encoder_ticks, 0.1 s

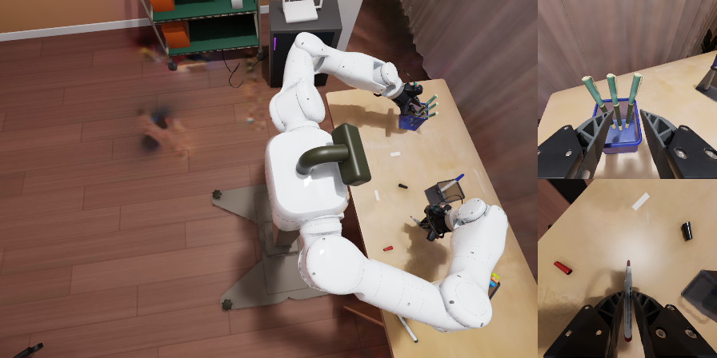R joints -5 -62 -18 -70 10 -6 70, 469 -111 67, -11 12 -99, 71 70 0, 10. L joints 53 -21 -33 -83 -66 13 -9, 568 352 122, 79 -28 -55, -36 -93 -4, 42. Camera -130 -199 1060, 4 33 -94, 99 -13 0
1991,1347,1848,1257,2167,1979,2848,10,2646,1805,1671,1105,1291,2197,1943,42

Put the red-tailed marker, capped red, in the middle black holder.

2008,1412,1886,1290,2250,1920,2902,0,2632,1825,1698,1060,1387,2196,1866,45
